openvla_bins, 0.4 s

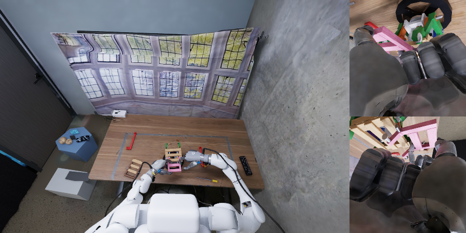R 59 360 1095, -45 69 57, 66 68 -31, 34, tips -55 -146 233, -51 -188 233, -23 -147 130, -4 -151 127, 16 -156 123. L -33 400 1146, 49 54 69, -8 -76 65, 59, tips -75 133 225, -76 206 225, -30 149 127, -9 149 125, 11 154 120. Camera 1293, 1 -65 -76

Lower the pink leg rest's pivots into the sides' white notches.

128 128 128 128 128 128 98 128 128 128 128 128 128 128 128 128 128 128 128 128 128 128 128 131 131 128 128 128 45 128 128 128 128 128 128 128 128 128 128 128 128 128 128 128
